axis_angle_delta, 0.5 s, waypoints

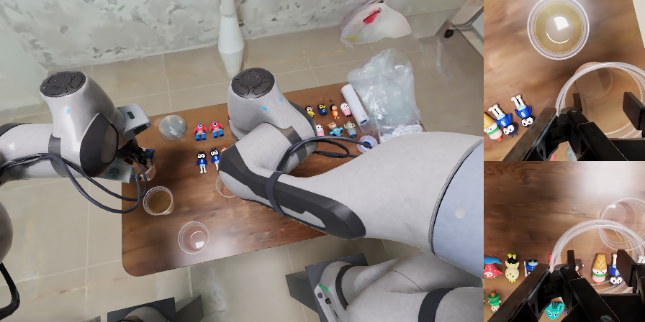R 383 -92 204, 2 -2 -100, -11 99 -3, 49. L 446 225 194, 0 3 -100, 36 93 2, 49. Camera 119 -12 852, 39 -8 -92, -21 -98 0

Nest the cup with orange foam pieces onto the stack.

right position: 0.3 5.1 0.7; rotation: 0.17 0.22 -0.96 5.0; gripper: 5.0
left position: -5.4 -2.1 0.4; rotation: -0.23 -0.01 -0.97 7.3; gripper: 5.0
